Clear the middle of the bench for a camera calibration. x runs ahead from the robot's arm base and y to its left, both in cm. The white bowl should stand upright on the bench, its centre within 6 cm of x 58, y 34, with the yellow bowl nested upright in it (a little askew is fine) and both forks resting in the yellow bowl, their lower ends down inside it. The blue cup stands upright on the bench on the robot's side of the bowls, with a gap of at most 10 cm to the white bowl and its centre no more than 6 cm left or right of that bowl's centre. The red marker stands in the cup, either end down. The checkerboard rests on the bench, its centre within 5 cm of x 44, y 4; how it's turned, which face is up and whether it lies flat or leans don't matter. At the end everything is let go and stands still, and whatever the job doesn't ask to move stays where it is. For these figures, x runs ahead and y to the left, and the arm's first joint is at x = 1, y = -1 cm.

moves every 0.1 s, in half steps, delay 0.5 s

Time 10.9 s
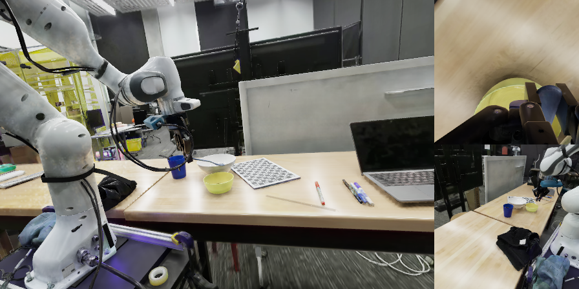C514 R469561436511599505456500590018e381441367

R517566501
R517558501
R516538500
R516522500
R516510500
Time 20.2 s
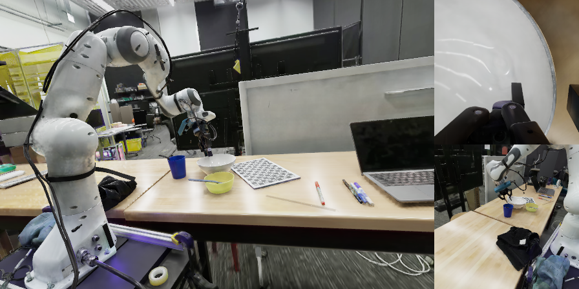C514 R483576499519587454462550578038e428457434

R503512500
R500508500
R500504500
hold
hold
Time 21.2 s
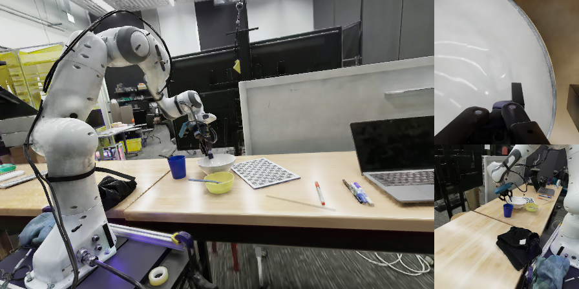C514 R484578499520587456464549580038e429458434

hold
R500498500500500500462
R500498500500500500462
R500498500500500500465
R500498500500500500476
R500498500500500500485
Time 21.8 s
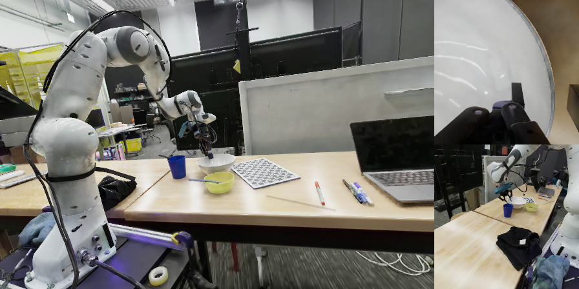C514 R484578499520587456464549580038e429458434

R500498500500500500493
R500498500500500500493
R500498500500500500493
hold
hold
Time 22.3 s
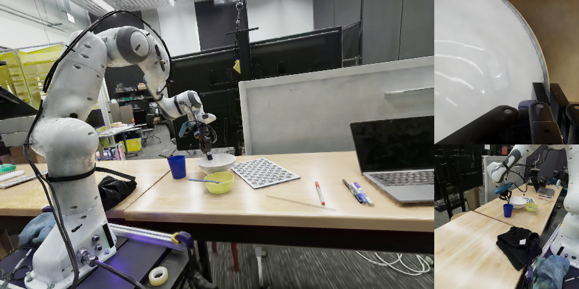C514 R484578499520587456464549580007e428457434

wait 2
R500466500
R500432500
R500400500
R497376497
R493400495
R488434495498500507493
R483468493497500508493
R485486495497500508493
R485492495497498508493
R486492496497498508493
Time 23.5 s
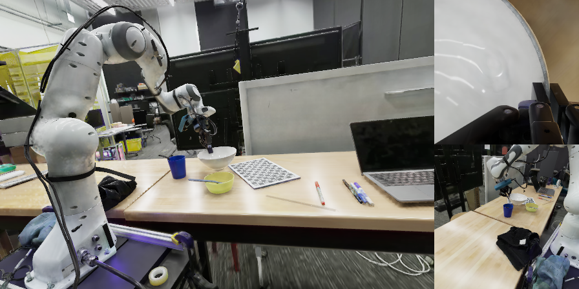C514 R486568500523587456466549580007e427455432

R487492498498498507493
R493492501
R497492503
R498492501
R500494500
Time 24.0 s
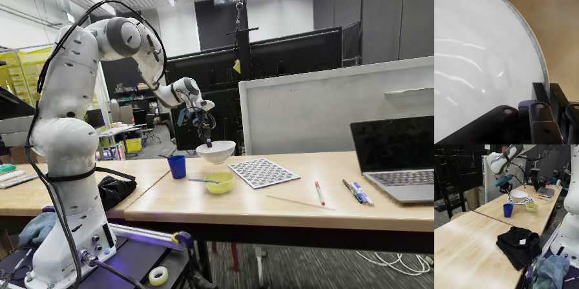C514 R485563500522587456466549580007e425453430

hold
hold
hold
hold
hold
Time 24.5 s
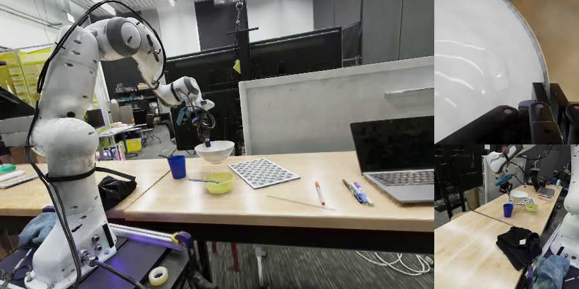C514 R484562500520587456464549580007e425453430

R493488501
R485472505500498500493
R452454518500490500493
R423440530500482500493
R388430544500472500493
R363426550500468500493
R349432551500464500493
R346442548500462497493
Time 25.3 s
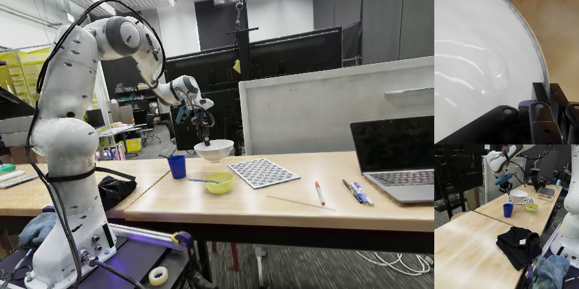C514 R482559500520587456463549579007e423451429

R346460548500462497493
R349474549499462498493
R350488550499460498493
R351496554499460498493
R355506559500460497493
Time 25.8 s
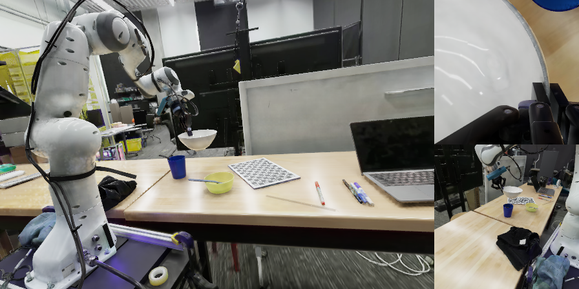C514 R457546511528588461448548570007e414448427

R358516565499460496493
R359526572500460494493
R361536581500460494493
R362546585500460494493
R360552589500462494493
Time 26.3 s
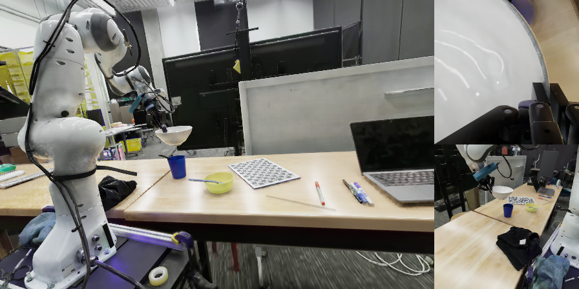C514 R424542521536588469431547555007e406446427

R359556590502462496493
R356560590502462496493
R354560591502462496493
R354560591502462496493
R362558588502464496493
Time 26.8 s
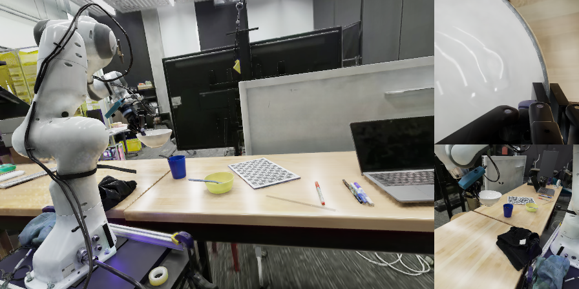C514 R394546530543588480419547535007e399450434

R369558584502468496493
R392558574502474496493
R413560567500478494493
R443568557500484494493
R462574548500488494493
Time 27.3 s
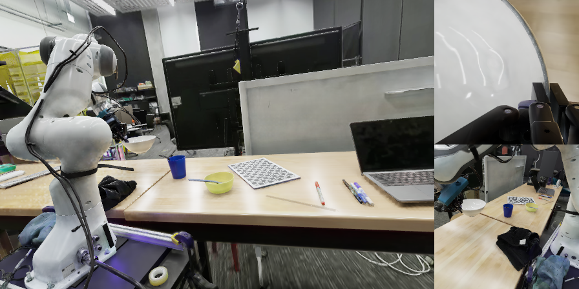C514 R365555542546588491413547515007e390461446

R486580539502492496493
R498582534503494495493
R502574530506496495493
R502564530506496495493
R499546527507496496493
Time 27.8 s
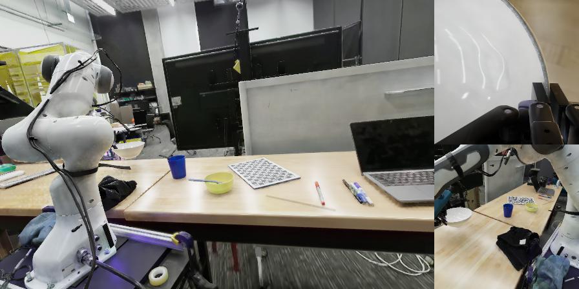C514 R347565549546588497412547503007e381472454

R499530527509498495493
R499518527509498495493
R501514526509498495493
R500514524509498495493
R501516523509498495493
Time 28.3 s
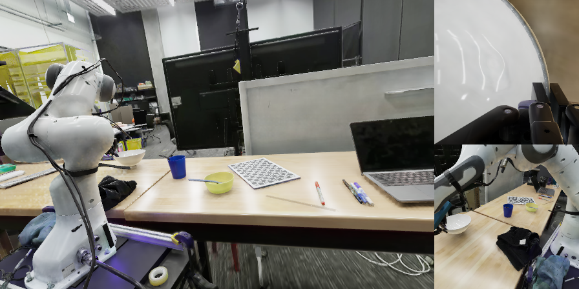C514 R347576549547588495412547500007e380478458

R499516520507498496493
R498514513505500496493
R498508507
R500502503
hold
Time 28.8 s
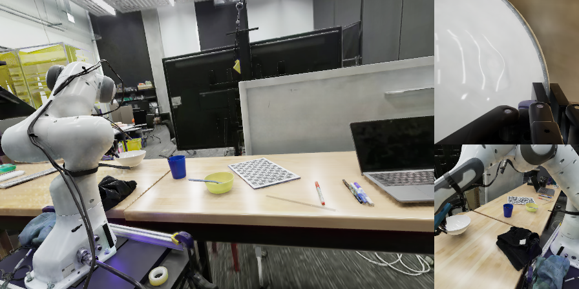C514 R347576551547588497412547500007e379479458

hold
R503500497
R502500496
R502500496
R502500496
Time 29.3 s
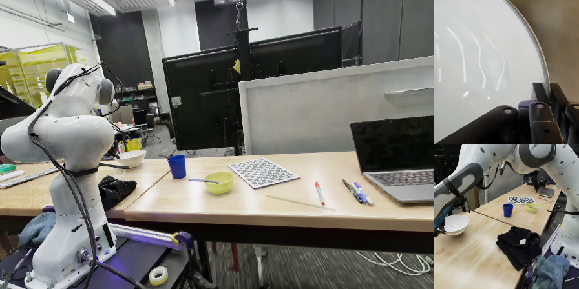C514 R347578553549587499413549501007e378481459

R502500496
R502500496
R502500496
R502500496500500500529
R502500496500500500529
R500500497500500500528
R499502498500500500519
R499502498501500502509
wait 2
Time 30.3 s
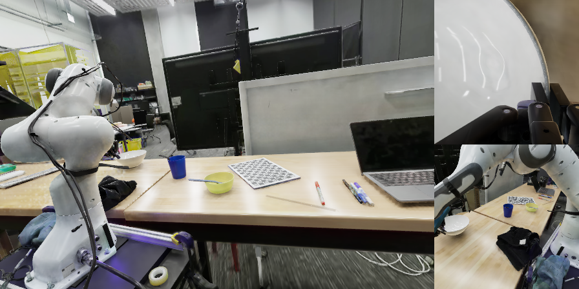C514 R347578553549587499413549501013e378481459

hold
hold
hold
hold
hold
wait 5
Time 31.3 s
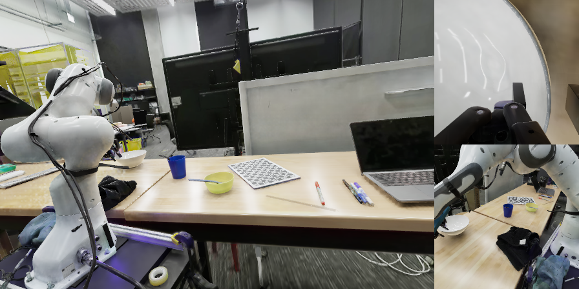C514 R347578553549587499413549502036e378481459

hold
hold
hold
R490482501
R477462501
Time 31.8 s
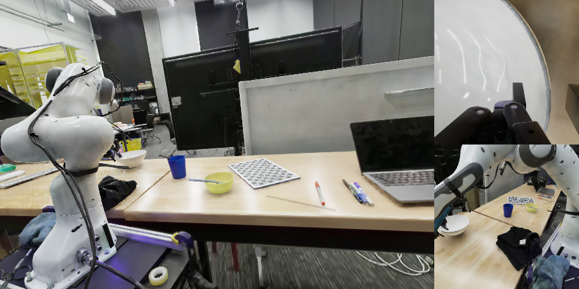C514 R347578553549587500413549502036e378480458

R473442497
R475426493497502500500
R508428472497508500500
R535436454496512501500
R581450425494518505500
R619460402492522507500
R644466386495524510500
R654468378498524510500
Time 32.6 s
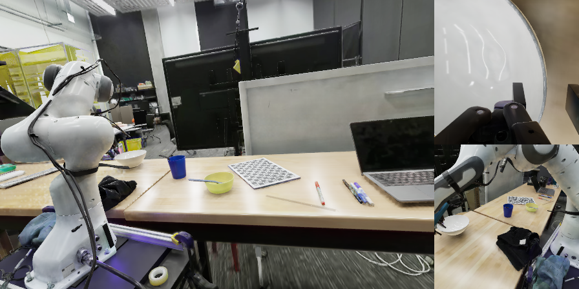C514 R344571553548588501412548502036e379477457

R654472369499524508500
R650472368501524510500
R644474367502524509500
R644474373504524510500
R645472377504522510500
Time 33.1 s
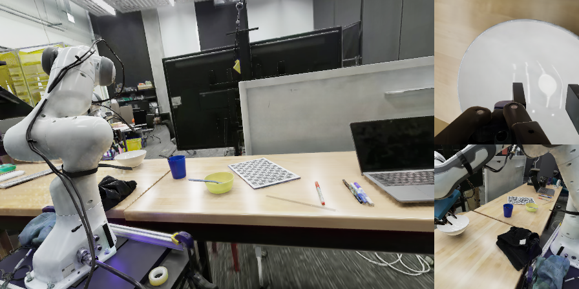C514 R361562543546589495412546511036e388463448

R643472384503522513500
R641470388505520515500
R637468392506520513500
R635470396506518513500
R632472399507518515500
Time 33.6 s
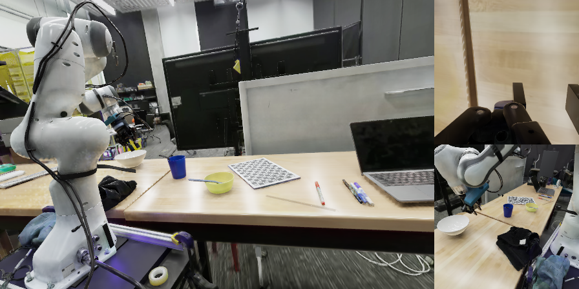C514 R391560521541590488414543526036e398446427

R630480403509518513500
R632486408509518513500
R630492412509518513500
R631498416509518513500
R631510419510516512500
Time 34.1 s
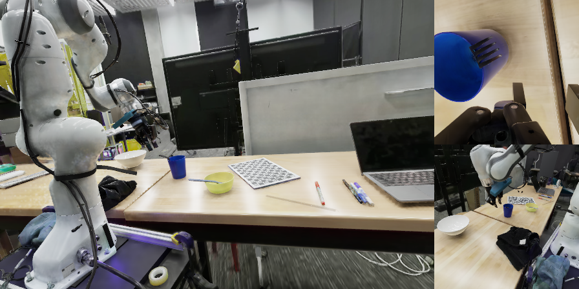C514 R421557500535592482418540541036e399438407

R632518423510516512500
R627526430509514511500
R625530437509514508500
R614526452508510506500
R603526464505508503500
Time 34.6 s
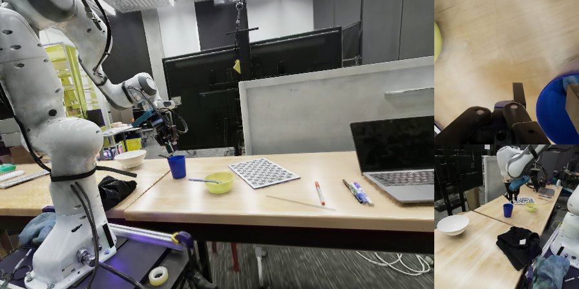C514 R452559477527594479424534556036e399436394

R585520479
R570514492501500502500
R551504507
R540496516
R532490522502494499500
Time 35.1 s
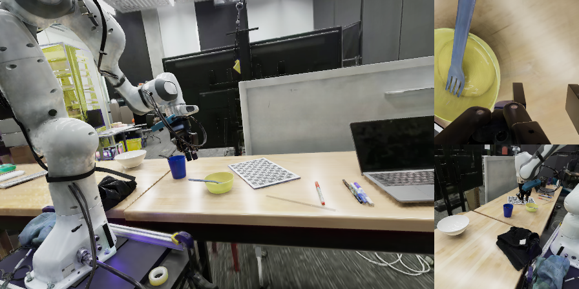C514 R471565461520596481430527566036e402436392

R531488524502494499500
R531486524502494499500
R530488522500494500500
R527488519
R519494516
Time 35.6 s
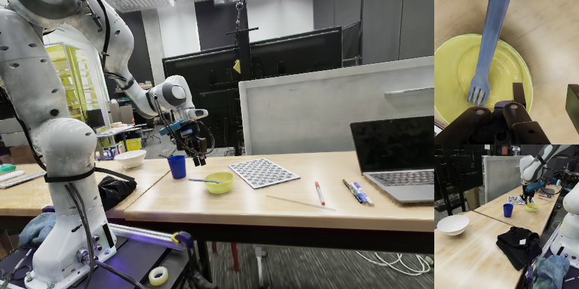C514 R477569456517597481433526569036e405437393

R508498509
R500500503
R494500500
R493498498
R493496498
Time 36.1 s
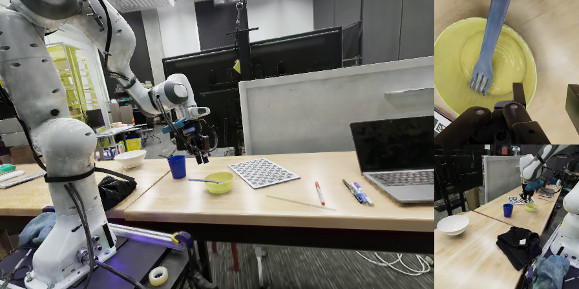C514 R481568458519597483431525568036e406437394

R495496497
R496496498
R496496498
R496496498
R497496500
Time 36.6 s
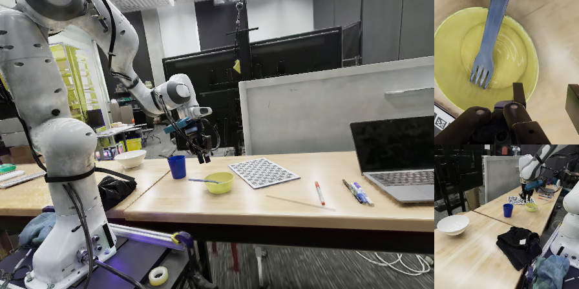C514 R482568459518597482430526567036e407437396

R497496500
R500524494
R505548490
R508564488
R509560492
R513560494
R515554495
R516550494
R515546493502500493500
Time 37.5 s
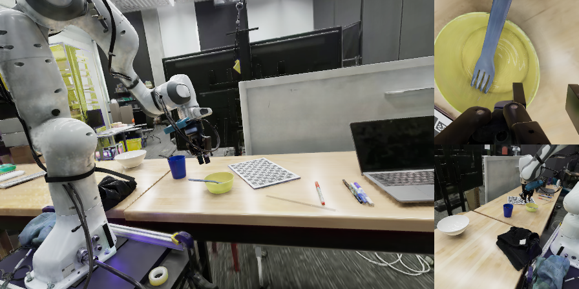C514 R481571458517597481431525567036e408437397

R513542494502500493500
R512538495
R512536495
R512536495
R510534494
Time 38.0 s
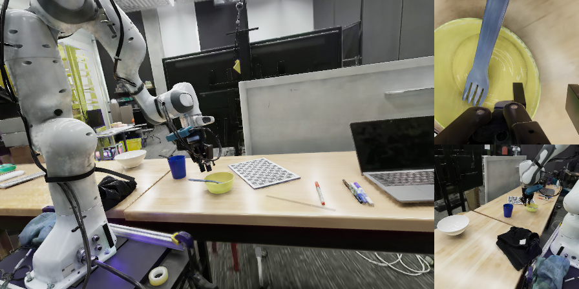C514 R482578457516597481430525567036e412438401

R509530495
R507524496
R506520498
R506516498
R506516498
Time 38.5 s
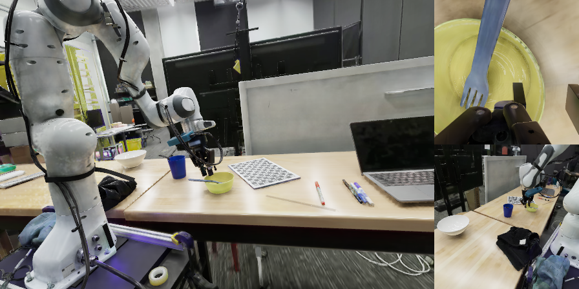C514 R483582456517597481431526567036e414439403

R503514497
R502510499
R498504501
hold
R498498504
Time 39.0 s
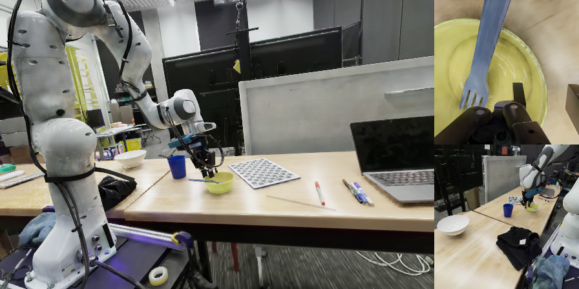C514 R484583456518597481431526567036e416440404

hold
hold
hold
hold
R502498499500500500464
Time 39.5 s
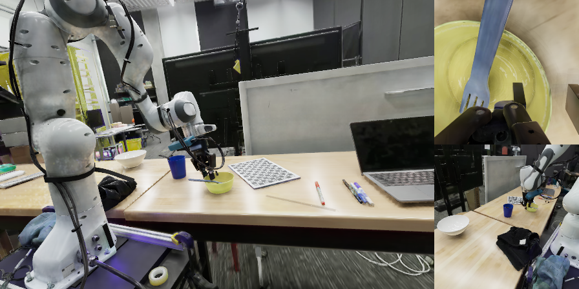C514 R484585456519597482431526568036e416440405

R500498500500500500464
R500498500500500500468
R500498500500500500478
R500498500500500500487
R500498500500500500494
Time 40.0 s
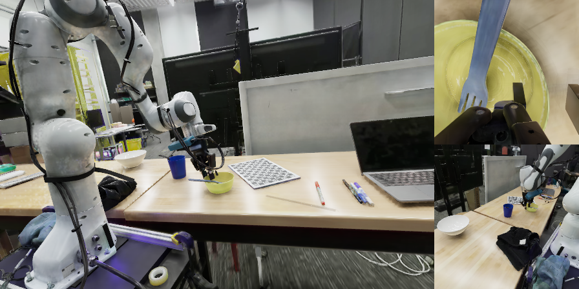C514 R484585456519597482431526568035e416440405

R500498500500500500494
R500498500500500500494
hold
hold
hold
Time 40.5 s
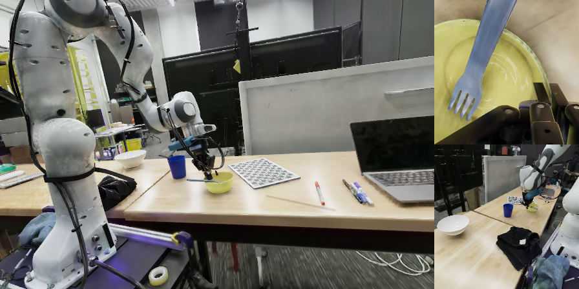C514 R484585456519597482431526568006e416440405

hold
R500466500
R500432500
R499404498
R496386498
R490412498
R486446499500498506494
R483480499499498508494
R482500500499498508494
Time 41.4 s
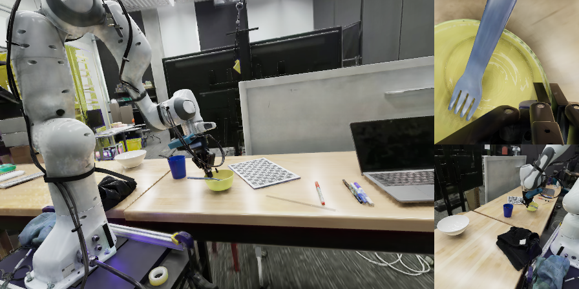C514 R485581456520596482432527568006e414439403

R483506502499498508494
R483508502499498508494
R486506502498498507494
R491504502
R497504503
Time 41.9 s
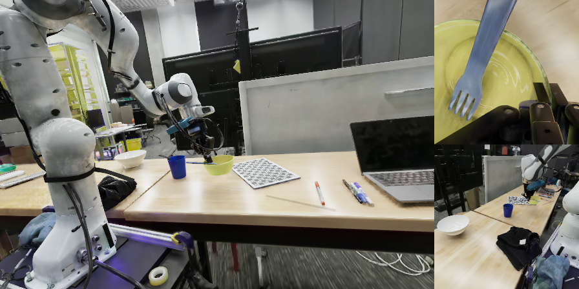C514 R486568456522596482433528568006e407437395

R501502502
R504502499
R504500499
R506500500
R504500502
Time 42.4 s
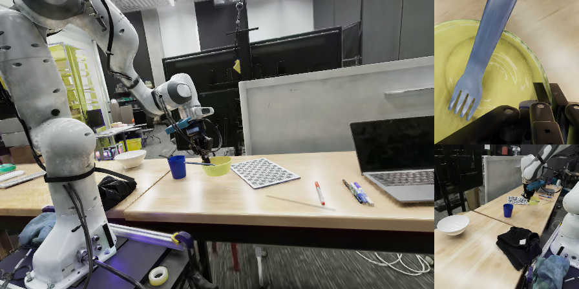C514 R484568456519597482431526568006e407437395

R504500502
R504498502
R504498502
hold
hold
hold
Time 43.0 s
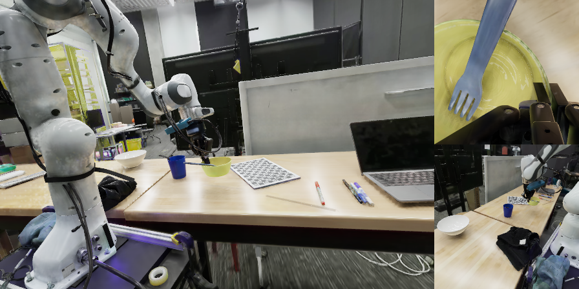C514 R484569456518597482431526568006e407437395

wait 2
R483492514
R467486526500498500494
R434470552500496500494
R407456573502496499494
R383442588502496499494
R371432596502498496494
R367432597502498496494
R368436595502498496494
R370444594502498496494
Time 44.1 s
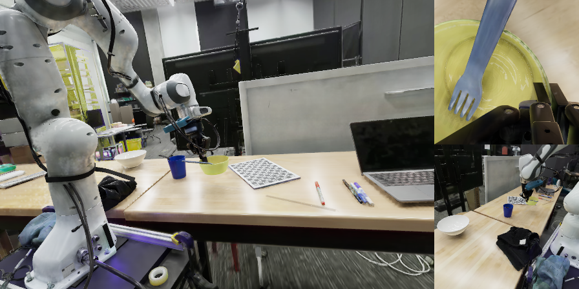C514 R478567462518597482428525565006e406437395

R371450596500500497494
R371456598500500497494
R372464603500500497494
R372480608499500498494
R371494611499500498494
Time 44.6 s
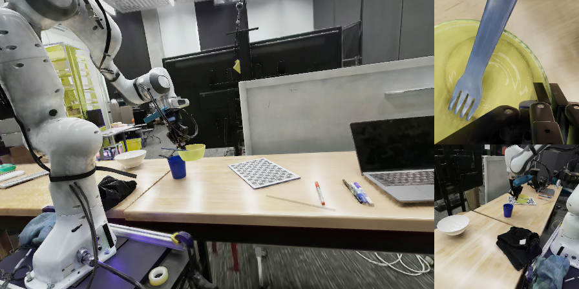C514 R453556482519597483424525560006e401436395

R371506614499500498494
R370512615498500501494
R371518617498500501494
R372520618497500500494
R374524620499500498494
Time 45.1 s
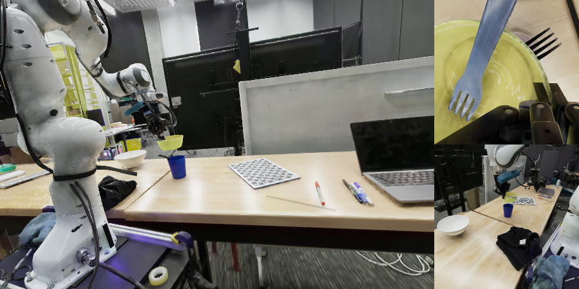C514 R427548501521597485422526557006e399437401

R376526623499498496494
R379528626
R377530627500498494494
R379530629
R377530630500498494494
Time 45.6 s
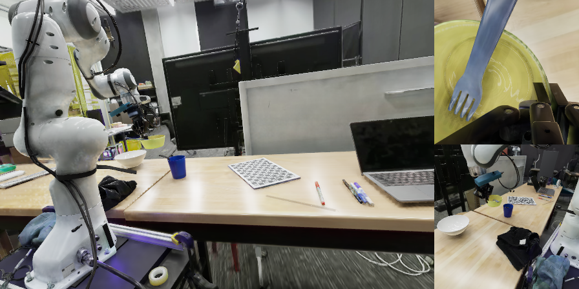C514 R403549518520597486419524553006e400441416

R386528625
R393528621500500494494
R414538606
R434546592502504496494
R459558572503506497494
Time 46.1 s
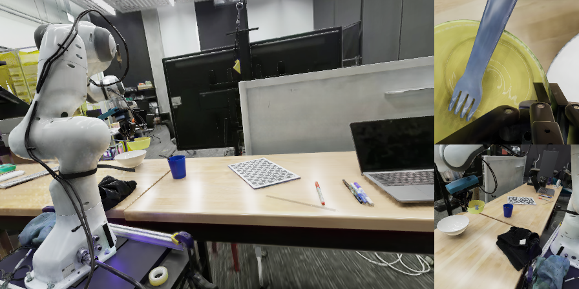C514 R375554540520597487416524548006e396454438

R479564558505506496494
R497568542503506495494
R506570532503506495494
R510570523505506493494
R511572522506506495494
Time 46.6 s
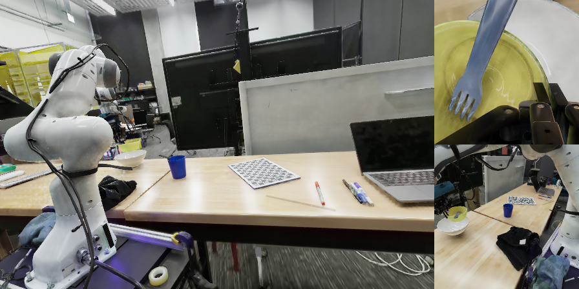C514 R356560555521597486414525544006e388470454

R510562521509506495494
R510552521509506495494
R511534519509506495494
R510518518509506495494
R510508518509506495494
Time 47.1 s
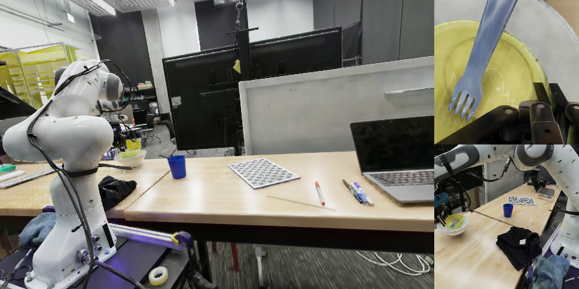C514 R354573557521596484414526544006e385480460

R509506516509506495494
R509506516509506495494
R509506516509504495494
R507506515507504496494
R506506510
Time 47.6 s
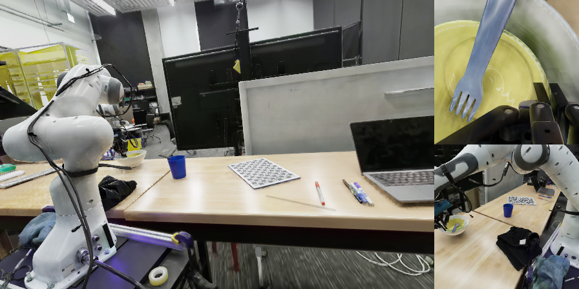C514 R354579558521596484414526544007e385483461

R505506506
R504506502
R503506500
R503506500
R503506497
R503506497
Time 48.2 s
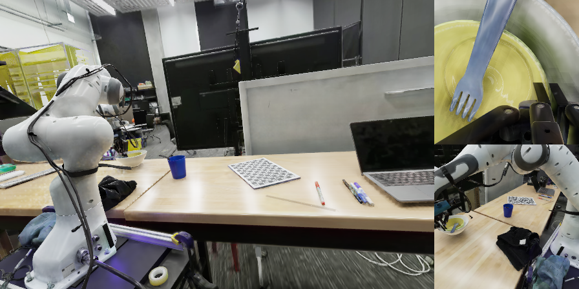C514 R355579560523596487416526547007e385483461

R503506497
R503506497
R503506497
R503506497
R503506497
R503506497500498500516
R503506497500498500516
R503504497500498500516
R500502494498500501513
R496494495
R493492495
R493492495
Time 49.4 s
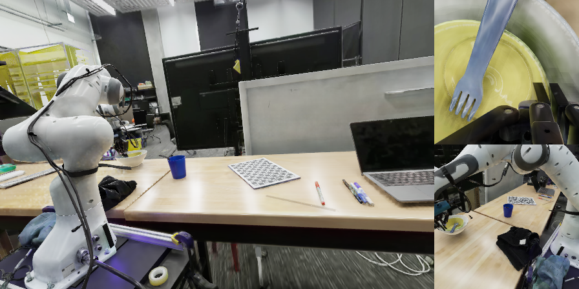C514 R355580561523597488416526548010e385483461

R493492495
R493492495
R493492495
R493492495
R496492495
